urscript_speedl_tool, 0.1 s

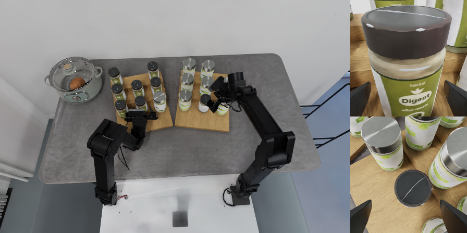R 176 815 520, -47 79 39, 63 0 78, 77. L -177 928 532, -4 28 96, 100 0 4, 82. Camera 976, 0 89 46, 100 0 0

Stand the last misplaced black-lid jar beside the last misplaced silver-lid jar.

speedl(in_tool([0.000, 0.000, 0.000, 0.00, 0.00, 0.00]), a=5) # right
rq_move(35) # right
speedl(in_tool([0.001, -0.002, -0.004, 0.00, 0.00, 0.00]), a=5) # left
rq_move(20) # left
